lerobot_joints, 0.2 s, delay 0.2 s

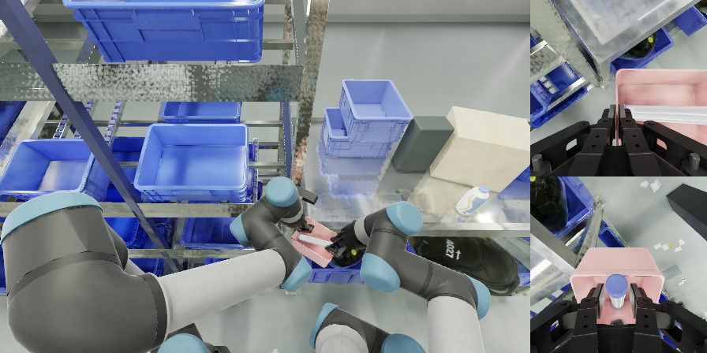R joints -208 -128 144 -109 -66 100, 312 -148 191, 24 34 -91, -80 60 1, 29. L joints -234 -93 130 -146 -89 -19, 383 -49 170, 20 -26 -95, -59 -80 9, 3. Camera -74 65 946, 66 0 -75, 0 -100 0
{"right_j1.pos": -207.8, "right_j2.pos": -128.2, "right_j3.pos": 144.1, "right_j4.pos": -109.3, "right_j5.pos": -65.6, "right_j6.pos": 100.0, "right_grip.pos": 35, "left_j1.pos": -234.4, "left_j2.pos": -92.9, "left_j3.pos": 129.9, "left_j4.pos": -145.9, "left_j5.pos": -89.4, "left_j6.pos": -18.7, "left_grip.pos": 4}

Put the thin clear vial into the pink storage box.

{"right_j1.pos": -208.9, "right_j2.pos": -129.5, "right_j3.pos": 142.5, "right_j4.pos": -105.8, "right_j5.pos": -65.5, "right_j6.pos": 98.8, "right_grip.pos": 100, "left_j1.pos": -234.4, "left_j2.pos": -92.9, "left_j3.pos": 129.9, "left_j4.pos": -145.9, "left_j5.pos": -89.4, "left_j6.pos": -18.7, "left_grip.pos": 0}
